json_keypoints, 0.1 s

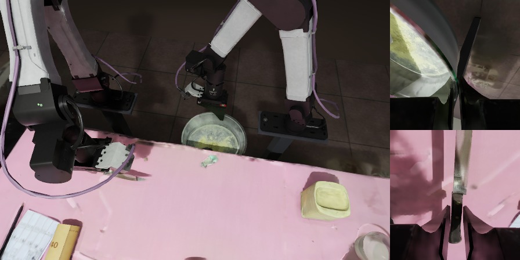R 247 -223 61, 6 23 -97, 100 0 6, 17. L -48 84 -59, 30 0 -95, -95 4 -30, 6. Camera 409 71 637, -48 -8 -87, -17 99 0
{"right": {"points": [240.1, -250.2, 177.5, 228.3, -223.0, 59.7, 265.7, -222.9, 62.0]}, "left": {"points": [-84.7, 84.6, 55.4, -60.6, 84.8, -62.9, -36.0, 83.7, -55.0]}}

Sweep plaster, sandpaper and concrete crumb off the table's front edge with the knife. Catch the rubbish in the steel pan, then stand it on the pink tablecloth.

{"right": {"points": [242.5, -265.2, 173.4, 231.9, -235.2, 57.3, 251.8, -234.6, 57.3]}, "left": {"points": [-84.7, 84.5, 55.4, -57.8, 84.7, -62.0, -38.8, 83.9, -55.9]}}
